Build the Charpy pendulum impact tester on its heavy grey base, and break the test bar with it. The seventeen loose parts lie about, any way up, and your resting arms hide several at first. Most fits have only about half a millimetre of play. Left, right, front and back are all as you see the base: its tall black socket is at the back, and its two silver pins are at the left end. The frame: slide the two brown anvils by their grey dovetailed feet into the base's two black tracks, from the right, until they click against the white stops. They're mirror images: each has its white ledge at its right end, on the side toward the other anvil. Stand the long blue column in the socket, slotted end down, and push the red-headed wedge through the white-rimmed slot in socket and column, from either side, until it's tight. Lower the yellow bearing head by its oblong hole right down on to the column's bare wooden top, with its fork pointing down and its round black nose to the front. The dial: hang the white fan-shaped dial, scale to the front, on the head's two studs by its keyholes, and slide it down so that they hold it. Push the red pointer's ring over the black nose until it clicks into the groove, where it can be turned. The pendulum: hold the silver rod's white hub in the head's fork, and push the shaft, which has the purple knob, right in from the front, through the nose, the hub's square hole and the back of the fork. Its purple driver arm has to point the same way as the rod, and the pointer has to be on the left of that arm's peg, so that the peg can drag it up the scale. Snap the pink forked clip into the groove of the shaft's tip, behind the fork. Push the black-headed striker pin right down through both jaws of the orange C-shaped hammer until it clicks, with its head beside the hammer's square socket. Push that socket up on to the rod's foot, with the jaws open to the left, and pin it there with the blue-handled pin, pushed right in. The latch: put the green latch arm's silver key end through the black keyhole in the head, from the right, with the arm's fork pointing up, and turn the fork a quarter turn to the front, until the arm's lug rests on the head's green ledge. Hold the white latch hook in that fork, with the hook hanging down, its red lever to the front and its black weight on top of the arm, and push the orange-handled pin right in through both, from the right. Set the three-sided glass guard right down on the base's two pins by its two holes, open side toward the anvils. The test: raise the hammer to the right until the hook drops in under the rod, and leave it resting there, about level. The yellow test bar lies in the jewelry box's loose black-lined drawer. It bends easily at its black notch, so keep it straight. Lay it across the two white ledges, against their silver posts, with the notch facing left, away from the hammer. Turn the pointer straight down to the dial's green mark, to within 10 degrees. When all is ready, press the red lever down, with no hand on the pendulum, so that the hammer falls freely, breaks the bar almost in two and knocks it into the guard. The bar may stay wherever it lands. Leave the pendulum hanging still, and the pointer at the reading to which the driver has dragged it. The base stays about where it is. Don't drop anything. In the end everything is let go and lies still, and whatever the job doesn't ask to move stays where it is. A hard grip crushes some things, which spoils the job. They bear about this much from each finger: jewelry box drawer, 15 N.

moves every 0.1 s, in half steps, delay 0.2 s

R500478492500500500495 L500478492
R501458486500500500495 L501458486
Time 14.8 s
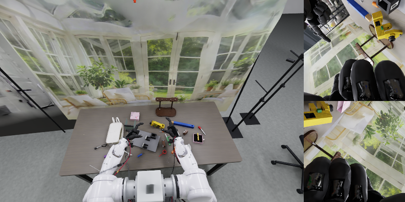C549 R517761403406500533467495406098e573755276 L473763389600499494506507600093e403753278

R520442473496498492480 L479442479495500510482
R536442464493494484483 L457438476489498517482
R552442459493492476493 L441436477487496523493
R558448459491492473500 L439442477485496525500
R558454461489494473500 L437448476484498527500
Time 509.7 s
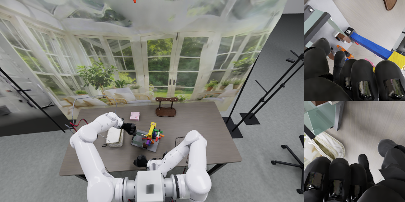C549 R465795342486595527589524462033e563711347 L451768396507597525596501471019e399673338

R524518501480522527500
R524516503480522527500
R524514505480522529500e554548429
R528514510482522529500e552546425
R529516512480522529500
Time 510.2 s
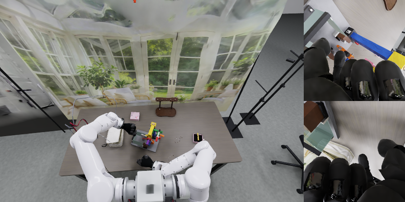C549 R470798341462591515571539441033e579725333 L451768396507597525596501471019e399673338

R527514514480522527500
R527510516482522527500
R527508518482520527500
R529508522480520527500
R529506526482522529500e513520453
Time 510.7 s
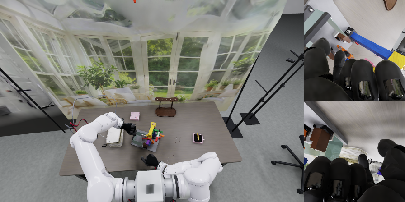C549 R476800344444582510550544425033e588732319 L451768396507597525596501471019e399673338

R529506526482522529500e509520454
R530506528480522527500
R530504532482522527500
R530500538484522527500
R532500542482520527500
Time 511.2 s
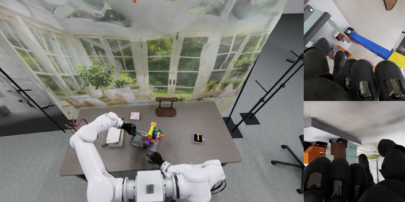C549 R482801350426567509524539411033e591737309 L451768396507597525596501471019e399673338

R531494548482520527500
R533492554484522527500 Le492506496
R535488558484522527500 Le492506496
R535488560482522527500 L504498502
R531486558485520525500
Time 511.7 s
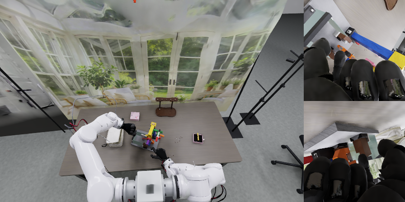C549 R491800363413546516496526403033e591739305 L451768396506597525596501471019e398674337

R527488550489518521500
R522490541491514518500
R511494523495508510500
R507496518496506508500
R507496518493506510500
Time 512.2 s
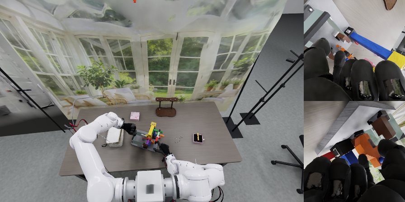C549 R498797375408532524478512403033e591739304 L451767396507597525596501471019e398674337

R509494521495506510500
R507496516496506508500
R505498514496506506500
R505496512496504506500
R505496512496504506500
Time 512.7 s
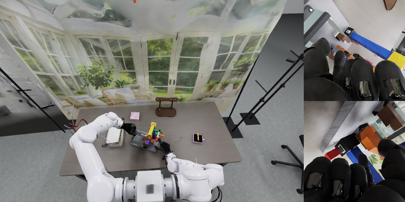C549 R500797379408527527473507404033e590740304 L451767396507597525596501471019e398674337

R507496512498506506500
R504498508
hold
hold
hold
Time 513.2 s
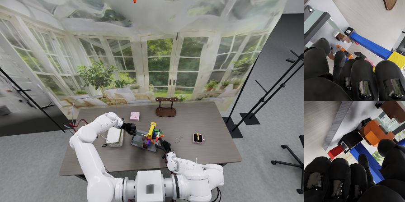C549 R502796381408524530470503405033e590740304 L451767396507597525596501471019e398674337

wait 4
R494500502
R490502503
R486504505
R490504503
R490502505
R488504505
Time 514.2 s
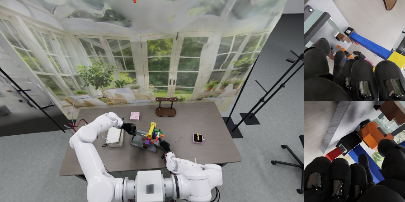C549 R500797382408523531469503405033e588741304 L451767396507597525596501471019e398674337

R486504505
R490502503
R490502503498500500500
R488504505
R486502507
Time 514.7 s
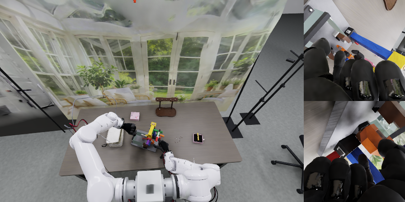C549 R497798382408523531469502405033e586743305 L451767396507597525596501471019e398674337

R490502505
R490502505500502498500
R488504505
R486502505
R490502505
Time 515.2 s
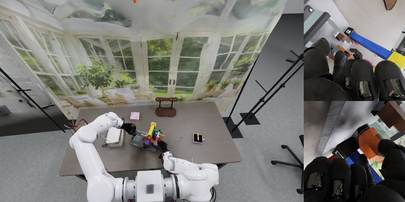C549 R494799383408524531468502405033e584744306 L451767396507597525596501471019e398674337

R494500506502500500492
R494500504502500500492
R492500504
R492500504
R496498504
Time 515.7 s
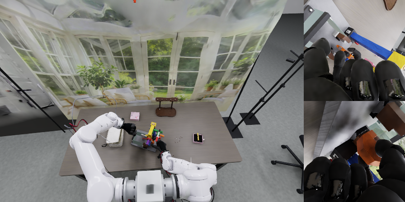C549 R492800384408524532468502405027e582745306 L451767396507597525596501471019e398674337

R498498502
hold
hold
R498498502500500498474
R500498502500500500474
R498498500500500500488
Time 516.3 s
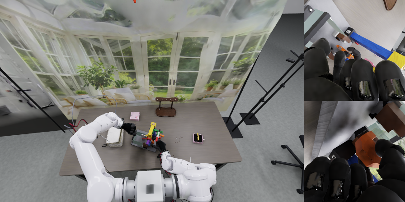C549 R492800384408524532468502405027e581746306 L451767396507597525596501471019e398674337

R500500500500500500488
R500500500500500500488
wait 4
R516496495
R535494488
R547492485
R545490485
R543486484
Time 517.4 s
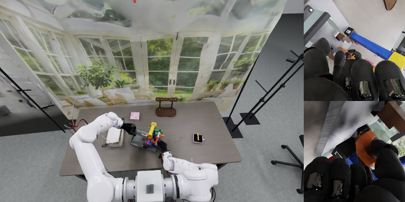C549 R495799383408524531468502405015e584744305 L451767396507597525596501471019e398674337

R543482486
R543480486
R543476486
R541474488
R539472488
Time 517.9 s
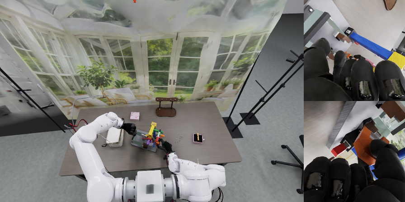C549 R505795379408524531468502405015e593738302 L451767396507597525596501471019e398674337

R537468490
R535466490
R533464490
R531462490
R529460492
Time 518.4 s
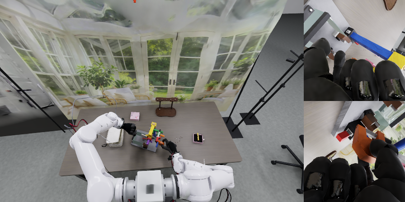C549 R513789377408524531468502405015e600731299 L451767396507597525596501471019e398674337

R527458491
R523458491
R520456493
R518456493
R518454495
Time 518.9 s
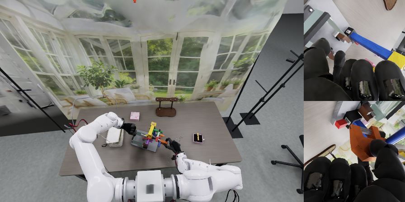C549 R520779374408524531468502405015e607721296 L451767396507597525596501471019e398674337

R514452497
R512450499
R508450498
R506448500
R502448500
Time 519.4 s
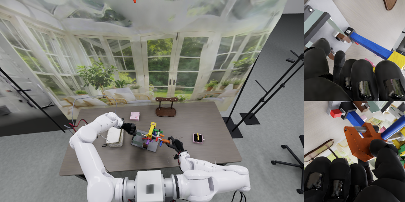C549 R524769372408524531468502405015e611712294 L451767396507597525596501471019e398674337

R500448500
R496448502
R494448502
R494464502
R496484502
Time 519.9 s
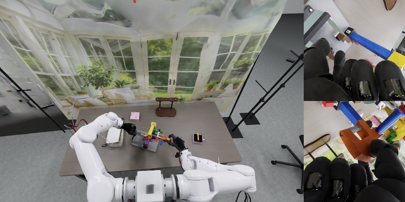C549 R524757372408525532468502405015e614705292 L451767396507597525596501471019e398674337

R498496502
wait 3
R500500500
R500504500
R500508500
R500510498
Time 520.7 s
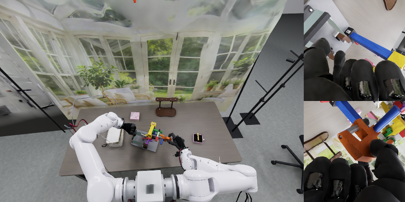C549 R524754372408524532468502405015e614703292 L451767396507597525596501471019e398674337

R500510498
R502510498
R502510498
R502510496
R502512496
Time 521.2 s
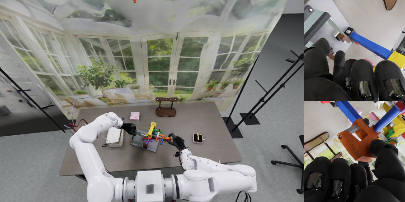C549 R524756373408524532468502405015e614704292 L451767396507597525596501471019e398674337

R502514498
R502514498
R502514498
R502516496
R500500500500500500490
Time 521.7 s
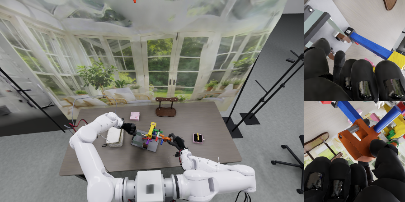C549 R524757373408523532468503405015e614705292 L451767396507597525596501471019e398674337

R500500500
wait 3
R500502500500500500518
R500502500500500500518
R500500500500500500514
hold
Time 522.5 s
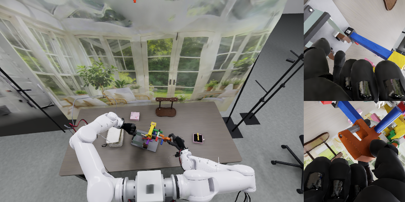C549 R524758373408523532468503405020e614706292 L451767396507597525596501471019e398674337

hold
hold
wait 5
R520496493
R541492486
R563498488496500496521
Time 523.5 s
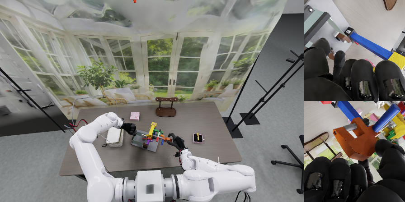C549 R525757373408523532468503405027e614704292 L451767396507597525596501471019e398674337

R572506494490500491521
R552506499492500492512
R547512513491500489500
R551524523485498487500
R547518523489500487500
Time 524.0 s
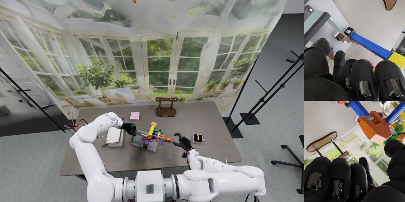C549 R537758371409529530469499405048e616693287 L451767396507597525596501471019e398674337

R547516525489500487500
R553524527483498483500
R545516525489500487500
R545516527491500487500
R551528527485498485500
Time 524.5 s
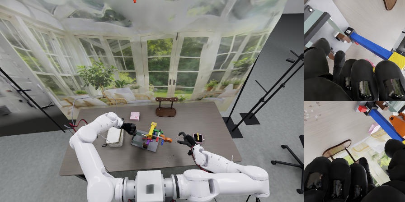C549 R549764376413543523470490405048e616688286 L451767396507597525596501471019e398674337

R547518527489500487500
R547516527489500487500
R552526529483498485500
R542518528489500487500
R540516528489500487500
